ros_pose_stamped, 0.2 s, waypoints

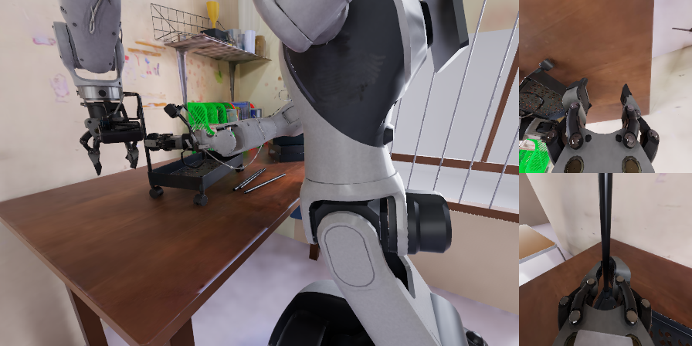R 530 197 191, 76 64 1, 64 -76 0, 11. L 394 366 171, 0 0 -100, 35 94 0, 56. Camera -145 604 317, 50 -81 -31, -85 -52 0
right_pose: {position: {x: 0.5297, y: 0.1970, z: 0.1913}, orientation: {x: -0.661, y: -0.241, z: -0.667, w: 0.244}}
right_gripper: {position: 0.0109}
left_pose: {position: {x: 0.3939, y: 0.3658, z: 0.1711}, orientation: {x: 0.176, y: 0.984, z: 0.000, w: 0.000}}
left_gripper: {position: 0.0556}

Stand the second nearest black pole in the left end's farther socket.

right_pose: {position: {x: 0.5294, y: 0.1962, z: 0.1875}, orientation: {x: -0.664, y: -0.242, z: -0.664, w: 0.243}}
right_gripper: {position: 0.0000}
left_pose: {position: {x: 0.3939, y: 0.3660, z: 0.1711}, orientation: {x: 0.175, y: 0.985, z: 0.001, w: -0.001}}
left_gripper: {position: 0.0558}
